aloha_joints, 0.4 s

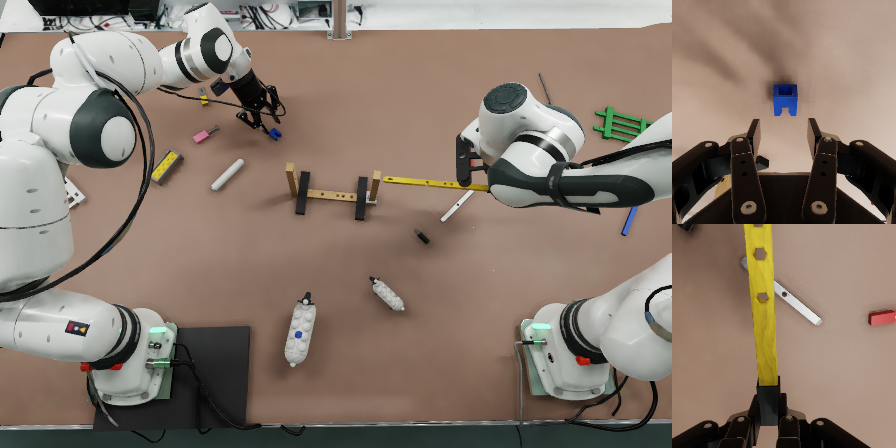R joints 42 -9 -11 -150 -20 127 -37, 334 -377 155, -5 -32 -95, 99 -11 -1, 18. L joints -13 48 -8 -84 -24 118 -54, 591 214 52, -33 -38 -87, 75 -66 0, 46. Camera -85 30 1055, 34 0 -94, -1 -100 0
[-0.227, 0.837, -0.143, -1.465, -0.411, 2.054, -0.950, 0.52, 0.741, -0.165, -0.186, -2.619, -0.358, 2.216, -0.649, 0.20]

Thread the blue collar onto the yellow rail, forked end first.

[-0.226, 0.836, -0.143, -1.466, -0.411, 2.054, -0.950, 0.52, 0.742, -0.142, -0.178, -2.601, -0.351, 2.217, -0.640, 0.01]
